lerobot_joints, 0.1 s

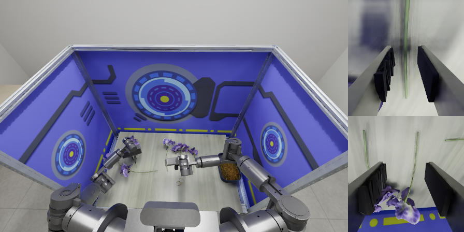R joints -24 90 1 -84 -131 -86 91, 431 19 158, 28 22 -93, -20 96 17, 41. L joints 46 68 -50 -76 -36 107 -66, 532 383 32, 0 0 -100, 35 -94 0, 24. Camera -90 -21 1312, 67 3 -75, 3 -100 -2
{"right_j1.pos": -24.4, "right_j2.pos": 90.4, "right_j3.pos": 1.2, "right_j4.pos": -83.8, "right_j5.pos": -131.4, "right_j6.pos": -86.3, "right_j7.pos": 91.3, "right_grip.pos": 42, "left_j1.pos": 45.5, "left_j2.pos": 68.2, "left_j3.pos": -50.4, "left_j4.pos": -75.9, "left_j5.pos": -36.3, "left_j6.pos": 106.7, "left_j7.pos": -65.8, "left_grip.pos": 25}

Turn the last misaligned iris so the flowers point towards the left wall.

{"right_j1.pos": -24.4, "right_j2.pos": 90.4, "right_j3.pos": 1.2, "right_j4.pos": -83.8, "right_j5.pos": -131.4, "right_j6.pos": -86.3, "right_j7.pos": 91.3, "right_grip.pos": 42, "left_j1.pos": 46.1, "left_j2.pos": 68.2, "left_j3.pos": -50.2, "left_j4.pos": -75.4, "left_j5.pos": -36.0, "left_j6.pos": 105.9, "left_j7.pos": -65.6, "left_grip.pos": 24}
